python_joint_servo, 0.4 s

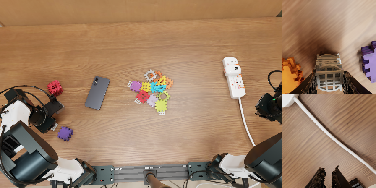R joints -42 90 71 -72 0 -1, 202 -426 144, -2 1 -100, -67 -75 0, 5. L joints 39 98 56 -48 0 81, 218 426 45, -1 -1 -100, -67 -75 1, 27. Camera 33 32 908, 33 0 -94, -4 -100 -1
right.servo_j([-0.740, 1.571, 1.231, -1.250, -0.002, -0.014])
right.gripper.move(0.005)
left.servo_j([0.686, 1.717, 0.974, -0.830, -0.001, 1.411])
left.gripper.move(0.027)

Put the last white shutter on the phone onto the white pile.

right.gripper.move(0.003)
left.servo_j([0.686, 1.717, 0.979, -0.830, -0.001, 1.411])
left.gripper.move(0.025)
